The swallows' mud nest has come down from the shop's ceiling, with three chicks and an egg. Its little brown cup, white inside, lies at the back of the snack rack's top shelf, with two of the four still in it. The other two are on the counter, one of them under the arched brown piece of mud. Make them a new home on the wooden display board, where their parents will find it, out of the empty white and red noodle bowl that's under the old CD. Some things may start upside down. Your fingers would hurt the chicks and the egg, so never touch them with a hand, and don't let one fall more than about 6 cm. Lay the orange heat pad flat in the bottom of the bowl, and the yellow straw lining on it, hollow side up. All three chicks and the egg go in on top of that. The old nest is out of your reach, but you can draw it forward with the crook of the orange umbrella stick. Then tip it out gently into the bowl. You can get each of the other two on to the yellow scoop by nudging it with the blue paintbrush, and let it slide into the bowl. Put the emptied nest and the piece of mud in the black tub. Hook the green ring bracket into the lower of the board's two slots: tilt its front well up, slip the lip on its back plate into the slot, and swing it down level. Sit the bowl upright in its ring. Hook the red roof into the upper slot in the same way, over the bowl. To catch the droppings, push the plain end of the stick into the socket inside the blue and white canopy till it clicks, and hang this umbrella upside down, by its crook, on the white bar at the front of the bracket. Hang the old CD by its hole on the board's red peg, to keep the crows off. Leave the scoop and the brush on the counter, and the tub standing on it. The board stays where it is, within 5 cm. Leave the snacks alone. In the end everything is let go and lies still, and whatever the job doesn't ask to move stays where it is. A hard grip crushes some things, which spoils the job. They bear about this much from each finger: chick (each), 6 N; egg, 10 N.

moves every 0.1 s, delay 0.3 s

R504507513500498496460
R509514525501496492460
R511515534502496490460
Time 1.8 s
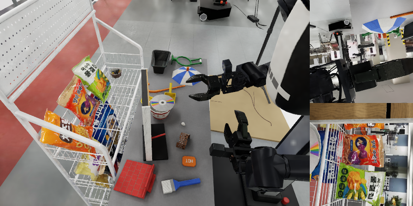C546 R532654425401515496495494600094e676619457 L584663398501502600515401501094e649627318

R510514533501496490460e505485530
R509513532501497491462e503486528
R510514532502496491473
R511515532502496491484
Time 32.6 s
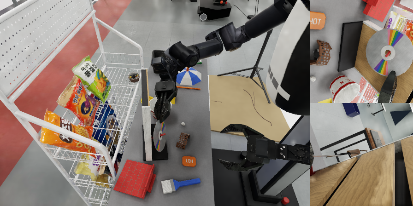C546 R506641365482525405408531525002e591613469 L553651348430555546515449585094e678595296

hold
R500499500500500500515 L499509501495500500468
R500500500500500500515 L498517502490500499468
R502497511500500500513 L496524506487500498472e483516490
R505494522500500500506 L494527507484500498485e477521490
R504496533501502499500 L495525509486501498500
R504498536502503498500 L494519509489500498500
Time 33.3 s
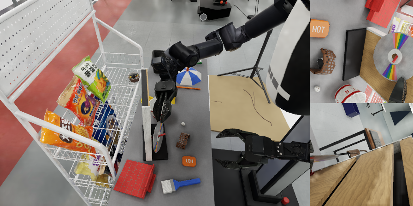C546 R506640365483525405408531525014e592613471 L553658347431562537512460591066e676598295

R504498536502504498500 L494518506489500499500
R501502536504507496500 L494518507489500499500
R500507537506509495500 L495520507489500499500
R500508535506509495500 L494517507490500499500e481519506
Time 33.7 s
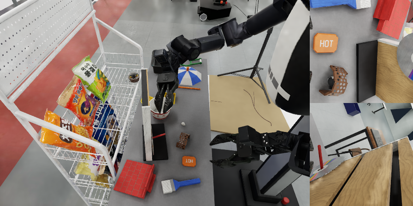C546 R508639379480527406410532528015e596611479 L551668348433571523511479597063e668606295

R500508535506509494509 L495515506492500499500e482516505
R501509535507510494509 L495513505492500499500
R500508535507510495507 L496513504492500499500
R501508534506509495500 L496505505497500500500
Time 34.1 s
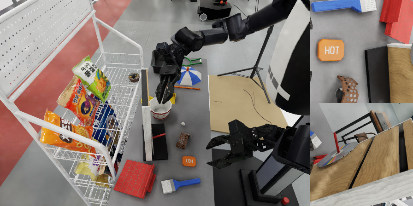C546 R507642393471537412417536542017e602608487 L550676350435575512510494599063e662613298

R500508536506509494500 L497500503
R500508536506509494500 L498499501
R500507536507510495500 L498499501e496500495
R500509536507510495500e510498506 L498499501e496500494
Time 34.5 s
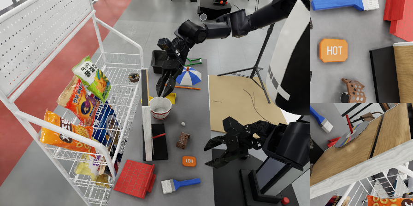C546 R507646407463547420427538557024e607606492 L550679350436577506510500599063e659617299

R501508535506509495500e508499505
R500508535506509494500
R500508537507510494500
R500507536506510495500
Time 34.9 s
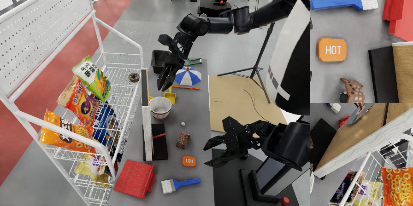C546 R507649421457557431438537569024e610604496 L549679350436576506510500600063e658617298

R500508536506509495500
R501509537507509494500
R500508537507510494500
R499507537506510495500
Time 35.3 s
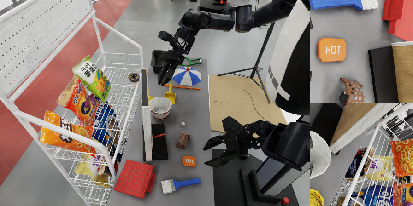C546 R507653435453567442450534580024e612603497 L549679351436576506510500600063e658617298

R500507534505509495500
R501507531505508495500
R500505523504506496500
R499503518503505497500
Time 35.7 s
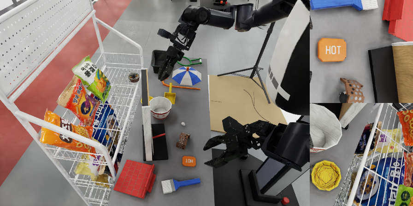C546 R507656449452575455464530588024e612602498 L549679351436576506510500600063e658617298

R500503515503504498500
R500502514502503498500e500493505 Le497499495
R500502511501503498500e500491506 Le497499495
R500503512502503499500
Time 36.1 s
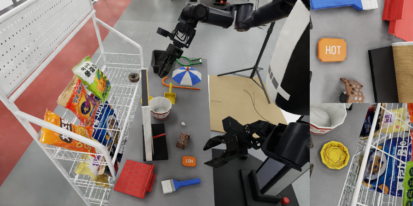C546 R506658457452579463472527592024e611601499 L549679351436576506510500600063e658617298

R501503509502502499500
R502503508502502498500
R501502509502502498500
R500501507e499493505
